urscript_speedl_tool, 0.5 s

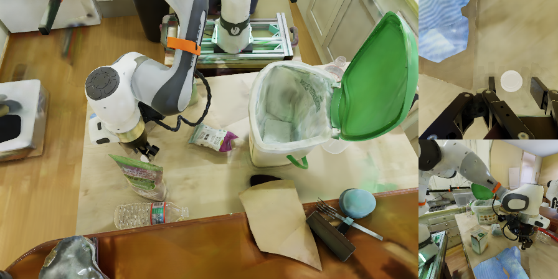R -206 747 336, 0 100 2, 87 1 -49, 49. Camera 779, -1 89 46, 100 1 0

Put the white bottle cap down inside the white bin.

speedl(in_tool([0.000, 0.000, 0.023, 0.00, 0.00, 0.00]), a=5)
rq_move(112)
